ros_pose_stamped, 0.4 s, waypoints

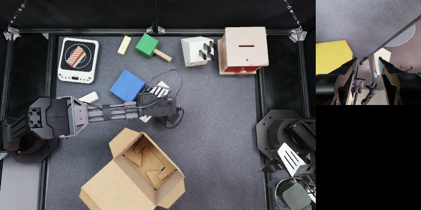R -116 -305 234, -29 40 -87, -82 -58 0, 33. L 151 61 31, 28 45 -85, 84 -55 -2, 24. Camera -3 -1 857, 14 0 -99, 0 -100 0
right_pose: {position: {x: -0.1164, y: -0.3050, z: 0.2341}, orientation: {x: -0.858, y: 0.446, z: 0.226, w: 0.115}}
right_gripper: {position: 0.0334}
left_pose: {position: {x: 0.1512, y: 0.0607, z: 0.0308}, orientation: {x: -0.847, y: -0.455, z: -0.238, w: 0.138}}
left_gripper: {position: 0.0238}

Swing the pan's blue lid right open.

right_pose: {position: {x: -0.1200, y: -0.3040, z: 0.2295}, orientation: {x: -0.864, y: 0.442, z: 0.216, w: 0.109}}
right_gripper: {position: 0.0337}
left_pose: {position: {x: 0.1541, y: 0.0609, z: 0.0589}, orientation: {x: -0.865, y: -0.459, z: -0.183, w: 0.090}}
left_gripper: {position: 0.0000}
